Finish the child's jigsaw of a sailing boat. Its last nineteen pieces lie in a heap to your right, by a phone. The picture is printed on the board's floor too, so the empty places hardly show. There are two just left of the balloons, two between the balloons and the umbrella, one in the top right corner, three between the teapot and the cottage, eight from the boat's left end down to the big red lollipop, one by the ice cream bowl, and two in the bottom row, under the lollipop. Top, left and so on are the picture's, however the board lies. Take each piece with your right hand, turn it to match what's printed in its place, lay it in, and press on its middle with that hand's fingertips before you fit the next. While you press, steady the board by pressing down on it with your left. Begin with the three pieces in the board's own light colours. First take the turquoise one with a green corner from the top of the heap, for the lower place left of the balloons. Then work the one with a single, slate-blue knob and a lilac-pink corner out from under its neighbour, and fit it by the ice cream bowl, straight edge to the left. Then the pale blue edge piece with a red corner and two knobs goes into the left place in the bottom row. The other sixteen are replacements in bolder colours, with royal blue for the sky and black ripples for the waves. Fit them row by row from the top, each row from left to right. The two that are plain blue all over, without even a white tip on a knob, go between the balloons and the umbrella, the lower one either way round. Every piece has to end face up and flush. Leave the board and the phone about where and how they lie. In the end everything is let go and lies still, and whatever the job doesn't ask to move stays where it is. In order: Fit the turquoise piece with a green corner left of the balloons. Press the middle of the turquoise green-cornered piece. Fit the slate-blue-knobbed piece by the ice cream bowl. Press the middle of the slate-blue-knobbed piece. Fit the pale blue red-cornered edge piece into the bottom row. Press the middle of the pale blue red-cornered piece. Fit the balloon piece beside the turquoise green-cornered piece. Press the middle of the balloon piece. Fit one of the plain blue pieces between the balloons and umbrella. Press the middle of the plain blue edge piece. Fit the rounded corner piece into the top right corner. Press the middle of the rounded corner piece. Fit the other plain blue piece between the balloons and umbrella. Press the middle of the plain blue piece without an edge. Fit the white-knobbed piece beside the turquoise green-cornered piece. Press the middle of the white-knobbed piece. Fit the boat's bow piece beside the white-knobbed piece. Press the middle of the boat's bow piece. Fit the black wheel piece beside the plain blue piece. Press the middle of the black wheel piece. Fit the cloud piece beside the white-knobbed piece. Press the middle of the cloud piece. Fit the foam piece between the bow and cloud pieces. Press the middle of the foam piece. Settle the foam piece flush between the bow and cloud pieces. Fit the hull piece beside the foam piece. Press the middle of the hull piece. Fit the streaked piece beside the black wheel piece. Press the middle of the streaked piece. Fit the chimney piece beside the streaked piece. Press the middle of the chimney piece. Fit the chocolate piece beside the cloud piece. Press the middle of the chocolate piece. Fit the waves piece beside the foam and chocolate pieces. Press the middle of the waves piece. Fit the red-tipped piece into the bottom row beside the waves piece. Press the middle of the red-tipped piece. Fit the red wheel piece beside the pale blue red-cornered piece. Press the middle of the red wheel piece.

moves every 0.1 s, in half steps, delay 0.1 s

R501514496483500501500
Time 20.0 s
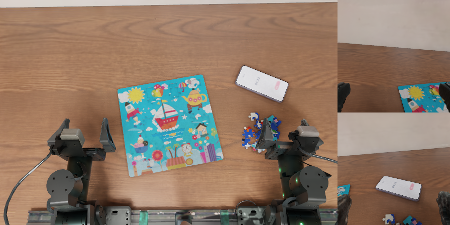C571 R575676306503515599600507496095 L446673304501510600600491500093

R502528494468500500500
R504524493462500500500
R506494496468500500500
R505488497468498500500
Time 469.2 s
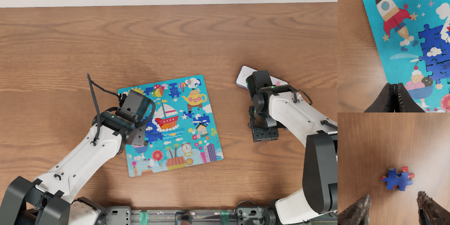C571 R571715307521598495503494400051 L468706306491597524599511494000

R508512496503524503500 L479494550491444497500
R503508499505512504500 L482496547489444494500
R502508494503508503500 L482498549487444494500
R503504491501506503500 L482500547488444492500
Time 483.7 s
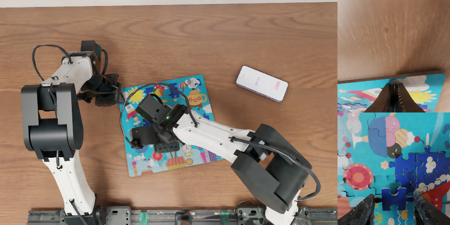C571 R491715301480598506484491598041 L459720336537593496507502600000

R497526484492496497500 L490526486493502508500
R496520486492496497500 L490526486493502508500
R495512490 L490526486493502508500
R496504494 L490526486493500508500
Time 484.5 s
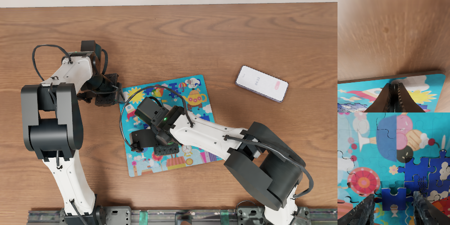C571 R491718299482598501482495598041 L459720336537593496507502600000

R499498504 L490526486493500508500
R499496504 L490526486493500508500
R497496503 L490526486493502508500
R499496502 L490526486493502508500
R500498500 L490526486493502508500
L490526486493502508500
L490526486493502508500
R501504498 L490526486493502508500
R499506497 L490526486493502508500
R499510496 L490526486493500508500
R499512496 L490526486493502508500
R501512496 L490526486493502508500
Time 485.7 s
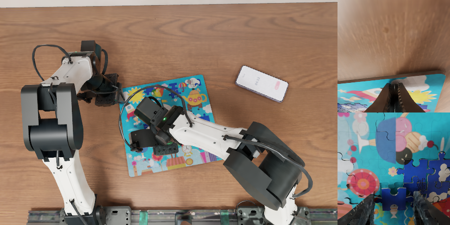C571 R490718299482598501482495598041 L459720336537593496507502600000

R501512496 L490526486493502508500
R503510497 L490526486493500508500
R504510495 L490526486493502508500
R506510496 L490526486493502508500
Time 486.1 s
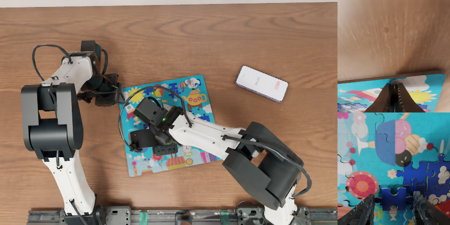C571 R489719299481598502482495598041 L459720336537593496507502600000

R506510496 L490526486493502508500
R506510496 L490526486493502508500
R506510494 L490526486493502508500
R508510494 L490526486493502508500
R508510494 L490526486493502508500
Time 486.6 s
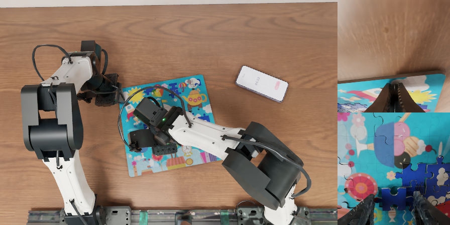C571 R489719300480598502481494598041 L459720336537593496507502600000

R508508496 L490526486493500508500
R505504497 L490526486493500508500
L490526486493502508500
L490526486493502508500
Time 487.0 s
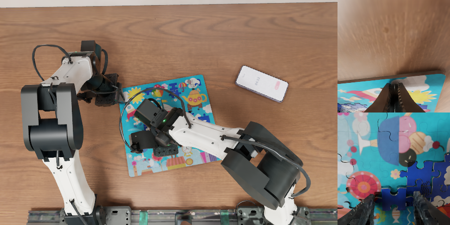C571 R490720299482598501482495598041 L459720336537593496507502600000

L490526486493502508500
L490526486493502508500
R499500502500500500514 L490526486493502508500
R500500500500500500509 L490526486493502508500
R498494499501500503500 L490526486493502508500
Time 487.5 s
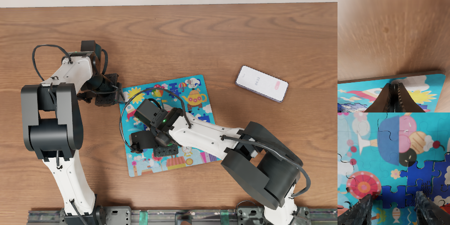C571 R490720299482598501482495598049 L459720336537593496507502600000

R496488501504500506500 L490526486493502508500
R494486498 L490526486493502508500
R491484497 L490526486493500508500
R490484499 L490526486493502508500
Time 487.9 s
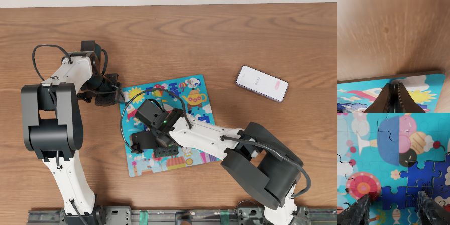C571 R490720299481598502482495598051 L459720336537593496507502600000

R490484499 L490526486493502508500
R490484499 L490526486493502508500
R490484499 L490526486493502508500
R490484499 L490526486493502508500
R492486499 L490526486493502508500
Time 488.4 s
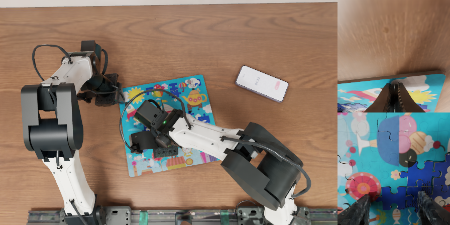C571 R490720298481598503482494598051 L459720336537593496507502600000

R495486503 L490526486493502508500
R496486505 L490526486493502508500
R497488503 L490526486493502508500
R499492504 L490526486493502508500
